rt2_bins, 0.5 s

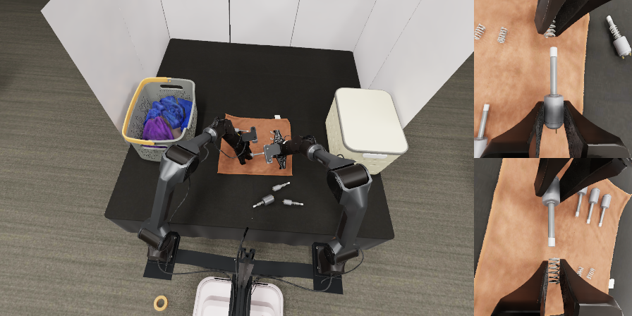R 420 -85 95, 39 39 -83, 84 22 50, 11. L 404 8 78, 2 -50 -87, -99 -14 5, 21. Camera -198 22 1031, 52 3 -85, 7 -100 0

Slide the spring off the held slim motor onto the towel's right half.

0 160 117 96 149 193 100 240 162 172 110 158 128 118 229
